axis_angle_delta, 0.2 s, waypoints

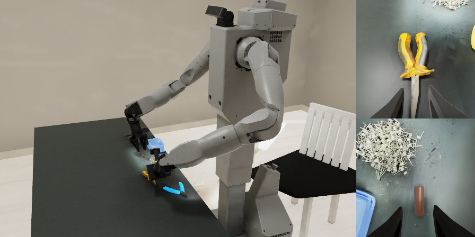R 535 -72 42, -13 41 -90, 96 29 -1, 36. L 551 245 52, 1 -77 -63, -100 -1 0, 28. Camera 959 1704 881, -32 -88 -34, -94 34 0

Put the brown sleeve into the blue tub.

right position: 0.3 -0.2 0.2; rotation: -0.58 -0.77 -0.26 0.6; gripper: 3.6
left position: 0.1 0.7 0.8; rotation: 0.85 0.48 0.21 0.7; gripper: 3.0
